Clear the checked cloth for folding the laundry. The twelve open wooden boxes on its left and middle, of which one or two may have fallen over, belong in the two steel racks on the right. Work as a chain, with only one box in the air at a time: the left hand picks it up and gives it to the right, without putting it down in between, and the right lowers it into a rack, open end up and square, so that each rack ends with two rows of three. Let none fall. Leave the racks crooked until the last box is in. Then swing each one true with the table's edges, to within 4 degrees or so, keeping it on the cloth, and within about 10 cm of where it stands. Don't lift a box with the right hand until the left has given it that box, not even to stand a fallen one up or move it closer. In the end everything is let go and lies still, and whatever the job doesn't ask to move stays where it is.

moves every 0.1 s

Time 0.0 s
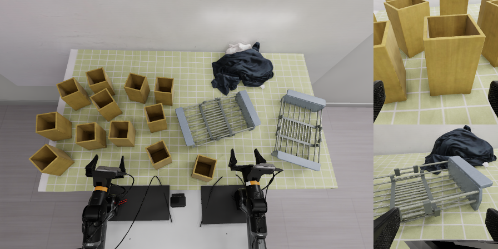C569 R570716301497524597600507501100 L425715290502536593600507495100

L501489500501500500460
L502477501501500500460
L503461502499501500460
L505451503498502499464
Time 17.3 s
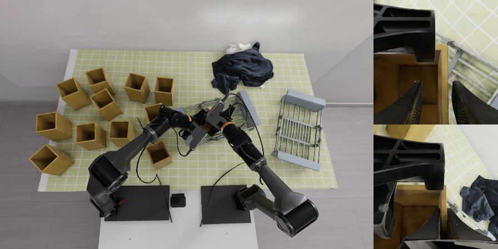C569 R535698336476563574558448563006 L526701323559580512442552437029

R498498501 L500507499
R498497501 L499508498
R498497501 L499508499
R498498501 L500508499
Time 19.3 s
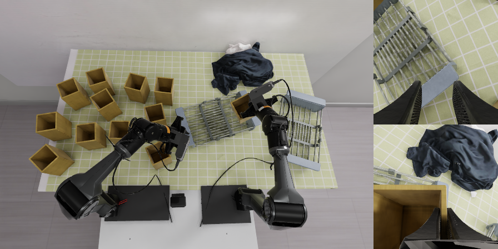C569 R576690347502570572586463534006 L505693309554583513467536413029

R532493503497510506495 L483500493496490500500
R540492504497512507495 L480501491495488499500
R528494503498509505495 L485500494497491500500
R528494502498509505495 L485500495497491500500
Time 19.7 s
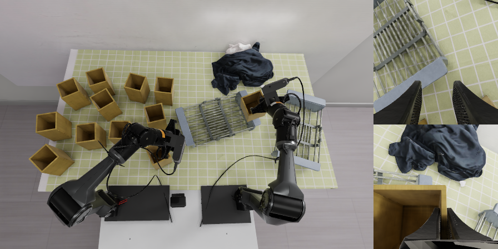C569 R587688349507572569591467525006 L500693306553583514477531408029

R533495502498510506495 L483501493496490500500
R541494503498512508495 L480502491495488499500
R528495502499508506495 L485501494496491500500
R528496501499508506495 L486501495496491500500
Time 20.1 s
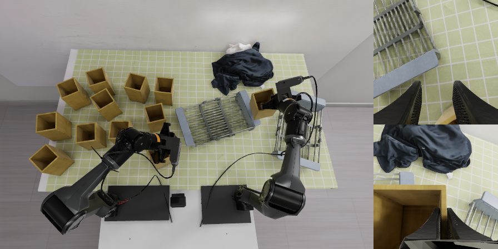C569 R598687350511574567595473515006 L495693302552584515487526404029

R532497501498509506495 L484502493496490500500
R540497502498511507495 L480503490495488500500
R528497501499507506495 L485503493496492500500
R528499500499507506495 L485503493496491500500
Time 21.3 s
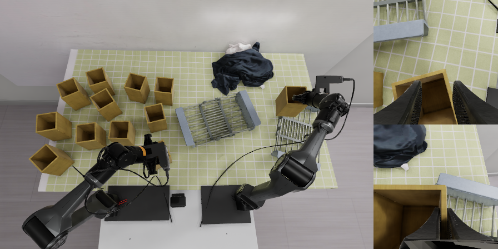C569 R634689353519579558598486487006 L482696292549585518520509402029

R540503498501510509495 L480508487493488500500
R539504498501510509495 L481509487493488501500
R535504498501509508495 L482508487494489501500
R529504498501508507495 L484507489495490501500
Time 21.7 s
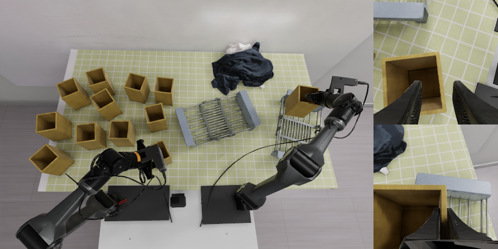C569 R648691354521580556597492476006 L476698288547586519534502406029

R523502498501506506495 L487507491496492501500
R515500498501504505495 L490506493497495501500
R510501498501503505495 L494508495498497501500
R507502498501503505495 L496509496498498501500
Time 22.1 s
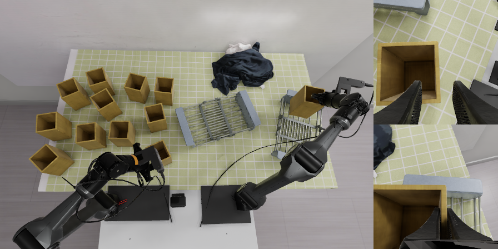C569 R654693354521581554596494472006 L474700286546587518540499408029

R506503498501503504495 L497509498
R505502498501502504495 L499508499500498501500
R505501498502502504495 L500507500
R505500498502502503495 L500507501501498500500
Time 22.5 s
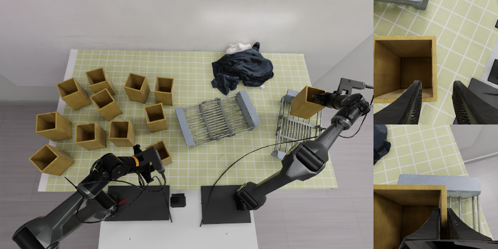C569 R657696354521582553595496470006 L474702285545588518542497409029

R505500499502502503495 L499507501
R504499499502502503495 L499505501501499500500
R502497499502501503495 L499503501
R500496499502501503495 L499502501
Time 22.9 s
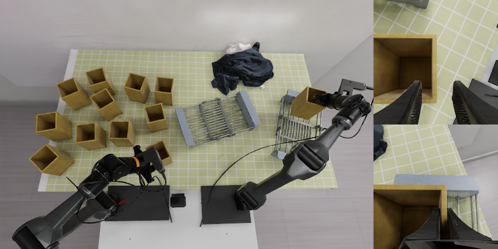C569 R659697354521582553595497469006 L474703285545588518543497410029

R498495499502501502495 L499501501
R497495499502501503495 L498501501
R497495499502500503495 L498501501
R496495498
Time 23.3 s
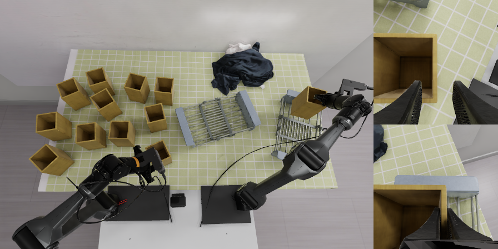C569 R659697354520582554595498468006 L474704285544588518543497410029

R497496499
R498497499
R499497499
R499497499
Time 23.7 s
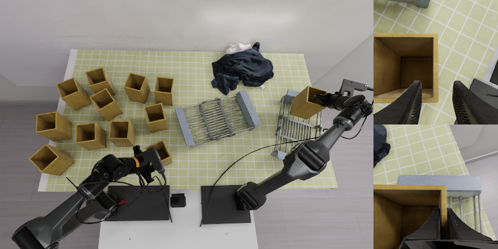C569 R658696354518582554595500468006 L474704285544588519543498410030

R500497499
R500498500
R500498500
R500498500
R500498500
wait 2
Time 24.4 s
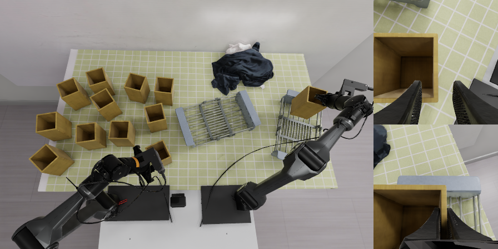C569 R658696354518582555595500468006 L474704285544588519543498410030

hold
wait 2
R500502504 L505509503
R500504508 L510518505
R500507511500501500495 L514526507
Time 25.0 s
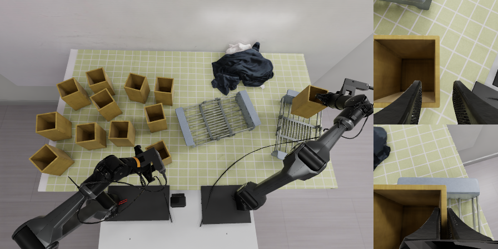C569 R659695354519581555595499468006 L475706286545587520543499410030

R500512513 L517529507
R501516512 L515527506
R502517510 L514522505
R501521508 L511515503
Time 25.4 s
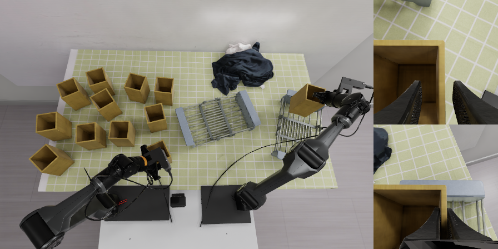C569 R658697357519581555595500468006 L479715289544588520543499410030

R499527506 L508510501
R499532504 L505506499
R499527504 L504504498
R498519505 L503503498
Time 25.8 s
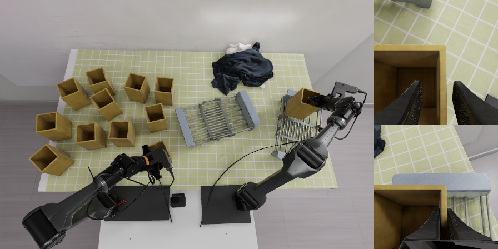C569 R658706356519583553594501466006 L480716289544587521543499410030

R498514505 L503503497
R498512505 L502503497
R499511504 L502503498
R499511504 L502503498
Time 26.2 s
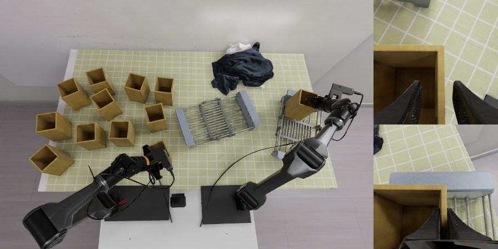C569 R658710357519582554594500466006 L480717289544588520543499410030

R498510504 L501502499
R498510503
R498511503
R498509503
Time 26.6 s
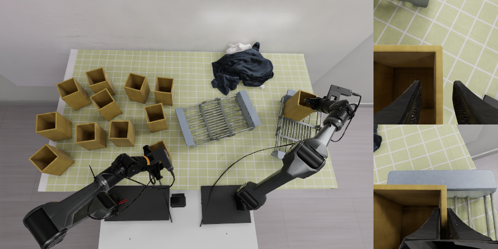C569 R658712357519582554594500466006 L481717289544588519543498410030

R498506503
R498504503
R498504503
R498503503
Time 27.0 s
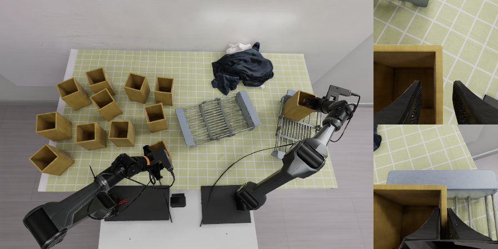C569 R658713357519582554594500467006 L481717289544588519543498410030

R498502502
R499502501
hold
hold
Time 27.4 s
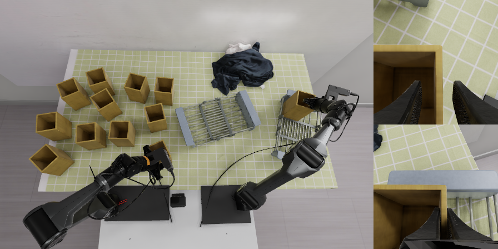C569 R657713358519582554594500467006 L481717289544588519543498410030

hold
hold
R501500500500500500525 L500500500500499500471
R501500500500500500525 L500500500500499500471
R500501500500500500517 L500500500500499500485
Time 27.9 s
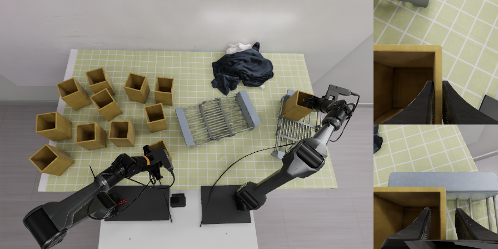C569 R658713358520581555594500467029 L481717289544588519543498410006

R500502499 L500500500500500500495
R500502499 L500500500500500500495
R499503499 L500500500500500500495
R499502499
R497495494 L500492500
R496488488 L500484500
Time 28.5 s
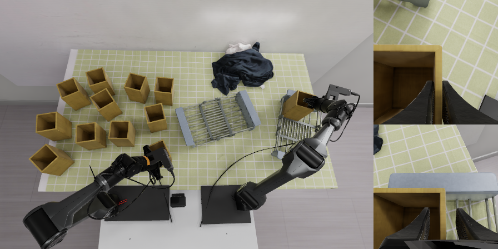C569 R657712358520581556594500467030 L480717288544588519543498410006

R490478480 L502471501501501500495
R487471473498499500500 L504458503503503499495
R473469469499495498500 L514448512508508498495
R460470468499491496500 L522444519511513497495
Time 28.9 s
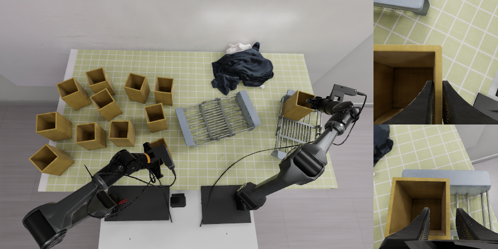C569 R652700351520580557595497470030 L483707290544588518540499408006

R455478474499488494500 L524452521512515497495
R456484481500488495500 L522463519511515498495
R458488486500488495500 L520469516510514499495
R471495492500492497500 L514477510507509499495
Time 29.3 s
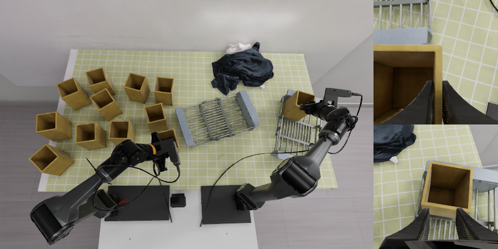C569 R638693344518578560598491482030 L489697296547586519525508404006

R471495493500491496500 L515478511507509498495
R467495492501490496500 L517478512508510498495
R461493491501488495500 L520476515509512498495
R472495494501492496500 L516478511507509497495
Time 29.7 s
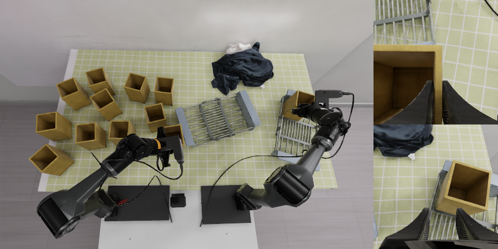C569 R628689341515576564599486493030 L494694300548585519515514402006

R472495494501492496500 L516481511508509497495
R468495493501490495500 L518482511508510498495
R461494491502488494500 L521482514509512498495
R471496494502491496500 L516483511508509497495
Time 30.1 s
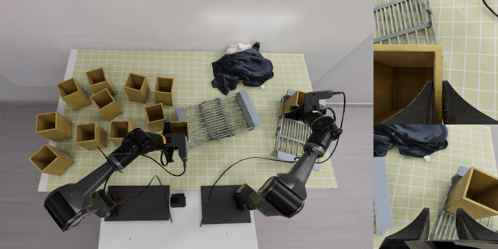C569 R617686338513573567598480504030 L499692304550585519505519402006

R471497494502491496500 L517484510508509497495
R467497493502490495500 L520485511508510497495
R461496491502488494500 L523485514510512497495
R472498494501491496500 L518485510508509497495
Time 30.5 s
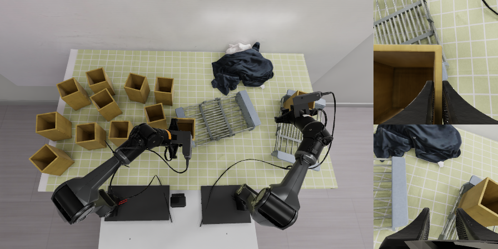C569 R608684335510571570596474513030 L504692307551584518496523403006

R472498493501491496500 L519486510509509497495
R467498492502489495500 L523486512510510497495
R462498490502487494500 L525486513511512497495
R460497489503486494500 L527487514511513496495
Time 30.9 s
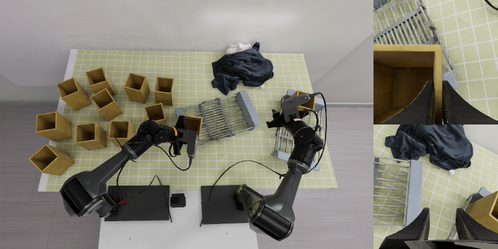C569 R596681332504568574591466526030 L510693310551584517484529406006

R459497488503486494500 L529487515511514496495
R462499489503487495500 L528487513511513496495
R462499489503486495500 L529488513512513496495
R462499488503486494500 L530489513512514496495
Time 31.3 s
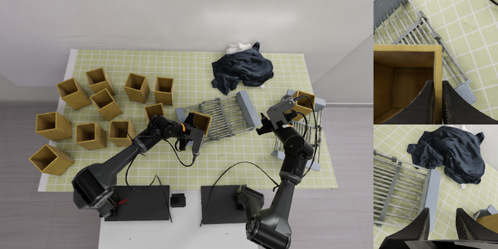C569 R583679328496564577583459538030 L518695315553583516470536411006

R466500489503487494500 L527488512511513495495
R465500488503486494500 L529488511511513495495
R465501487504485493500 L531488511512514495495
R471502489503488494500 L528487509511512495495
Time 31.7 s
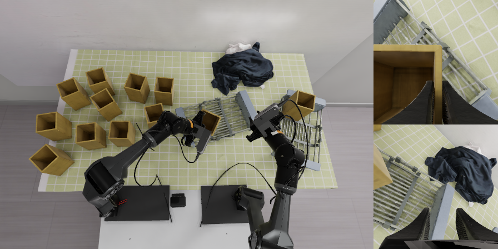C569 R570678323487560579572451549030 L526698318555582514458542420006

R474504491503488495500 L527486508511512495495
R476505493503489495500 L526484507510511495495
R478506495502490495500 L525483506510510495495
R480505496502491496500 L522483504508509495495
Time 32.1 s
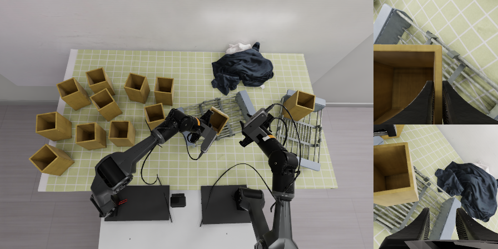C569 R561678321479557579562445556030 L533700321557581514450548428006

R487507500501494497500 L518483502507508495495
R491508503500497498500 L515482502506507495495
R493509505500498499500 L513482501506506496495
R495509506500499499500 L512481500505505496495
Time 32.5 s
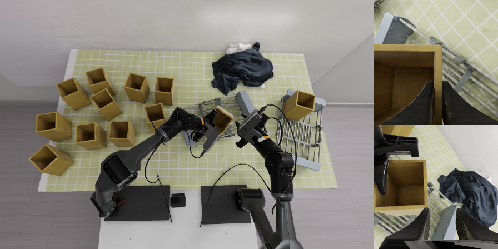C569 R558678321476556579557442558030 L537700322558580513446550433006

R495510507499499499500 L511481499505505496495
R495510507499499499500 L510482500505505496495
R496510506499499499500 L510482500505505496495
R498509505 L508482500505503496495
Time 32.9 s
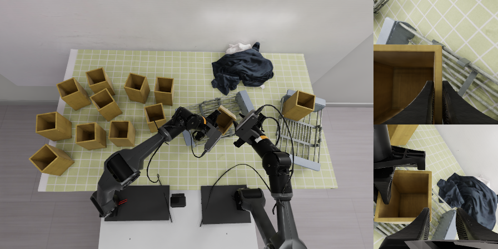C569 R555678322474554580555440558030 L539701322558580512443551436006

R500509504 L506481499504502496495
R501509503 L505480499503502496495
R501509503 L504480501504502496495
R501509503 L503481501504502496495
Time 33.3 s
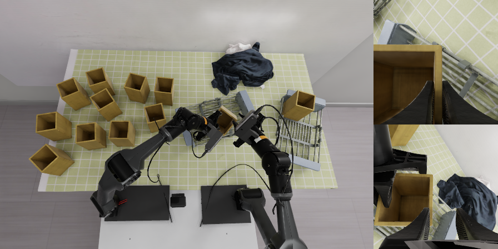C569 R555679322474554580555440558030 L540701321559580512443552437006

R502508503 L503481501503501496495
R501507503 L502483501503501496495
R501504502 L501486500502500497495
R501502501 L501490499
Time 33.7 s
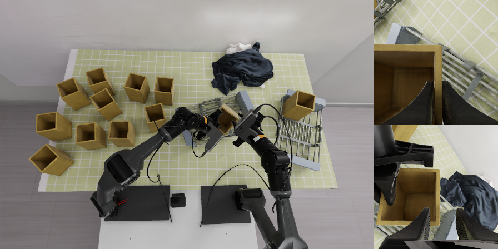C569 R555680323475555579555441559030 L541697322560578513443555439006

L501494500
L500497500
hold
hold
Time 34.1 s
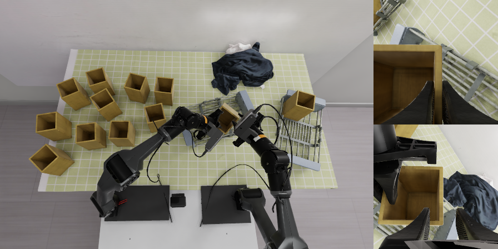C569 R555681323475555579555441559030 L541696322561578514443556439006

hold
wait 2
R495505509
R491510517500501501500
R492508515
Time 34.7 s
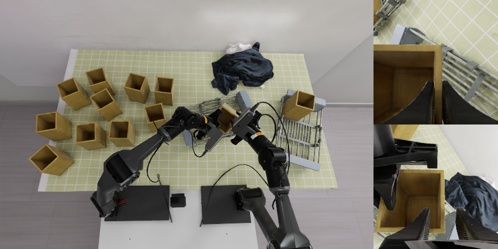C569 R554683326474556579556442559030 L541696322561578514444556439006

R493508515
R493508515
R493507515
R494505513
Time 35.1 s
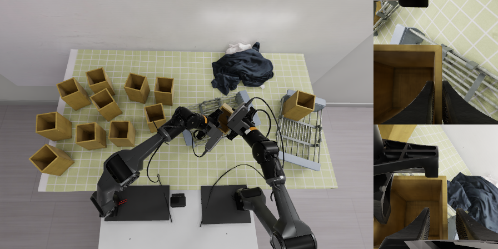C569 R552686330475557578556443559030 L541696322561578514443556439006

R495504511
R496503509
R496503508
R496503507
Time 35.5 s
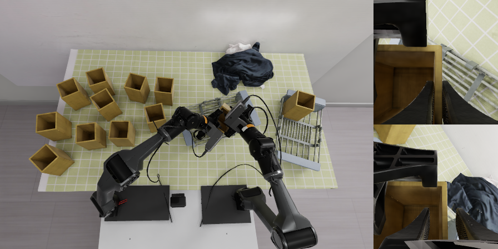C569 R550688334475557578556443559030 L541696322561578514443555439006

R497501506
R498501505
R497501505
R498500504
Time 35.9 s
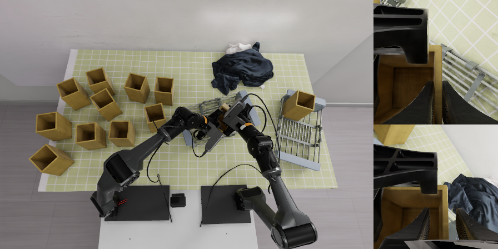C569 R549689335475557578557443559030 L541696322561578514443555439006

R498499502
R499498501
R499497501
R500498501
R500498501
R500497500
R500498500
R500498500
R500498500
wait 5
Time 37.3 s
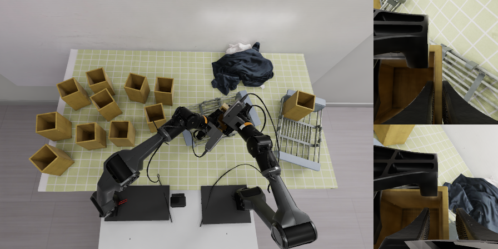C569 R549690336475557578557443559030 L541696322561578514443555439006

R500499500500500500470
R500499500500500500470
R500499500500500500485
R500500500500499500495
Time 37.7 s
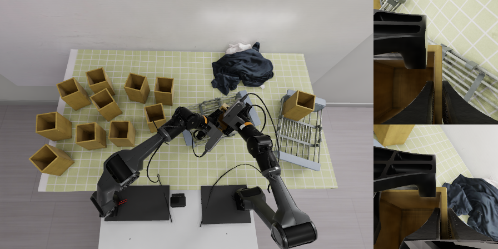C569 R549689336475557579557443559006 L541696322561578514443555439006

R500500500500499500495
R499500500500499500495
L500500500500500500525
L500500500500500500525
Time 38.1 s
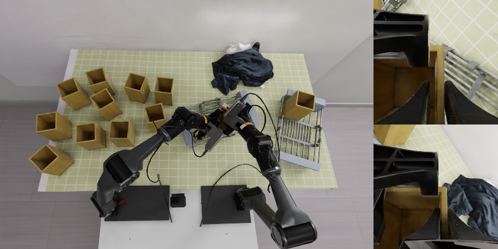C569 R549690336475557578556443560006 L541695322562577515444557439020

L500501500500500500517
L499507499
R500498501 L499508499
L499508499
